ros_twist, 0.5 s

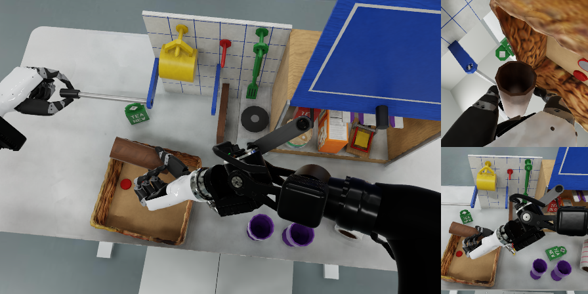R 354 152 105, 68 64 -36, -65 30 -70, 43, tips -3 135 203, -2 180 211, -19 118 166, -41 124 160, -62 131 156. L 463 345 129, 30 -74 -60, 91 2 42, 15, tips 13 125 199, 15 160 215, 27 115 170, 49 119 164, 70 124 158. Camera 176 0 757, 32 3 -95, 13 -99 1

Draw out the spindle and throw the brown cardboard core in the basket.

right_twist: {linear: {x: 0.006, y: 0.004, z: -0.023}, angular: {x: 0.03, y: 0.04, z: -0.01}}
right_gripper: {position: 0.000}
right_thumb: {thumb_x: 0.000, thumb_y: 0.000, thumb_z: 0.000}
right_index: {index_x: 0.000, index_y: 0.000, index_z: 0.000}
right_middle: {middle_x: 0.000, middle_y: 0.000, middle_z: 0.000}
right_ring: {ring_x: 0.000, ring_y: 0.000, ring_z: 0.000}
right_little: {little_x: 0.000, little_y: 0.000, little_z: 0.000}
left_twist: {linear: {x: 0.000, y: 0.000, z: 0.000}, angular: {x: 0.00, y: 0.00, z: 0.00}}
left_gripper: {position: 0.000}
left_thumb: {thumb_x: 0.000, thumb_y: 0.000, thumb_z: 0.000}
left_index: {index_x: 0.000, index_y: 0.000, index_z: 0.000}
left_middle: {middle_x: 0.000, middle_y: 0.000, middle_z: 0.000}
left_ring: {ring_x: 0.000, ring_y: 0.000, ring_z: 0.000}
left_little: {little_x: 0.000, little_y: 0.000, little_z: 0.000}
